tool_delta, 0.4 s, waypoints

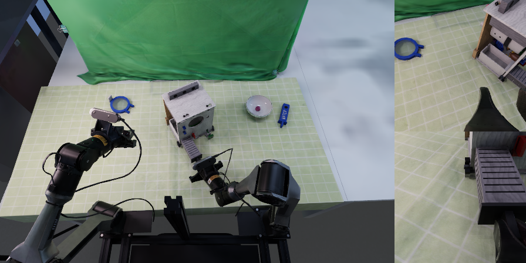R 11 896 356, -41 51 76, 88 0 48, 8. L -229 646 364, 26 68 69, 95 -4 -32, 32. Camera 934, 0 87 49, 100 0 0

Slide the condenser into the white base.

R504500507500500499492 L500500500500500500501
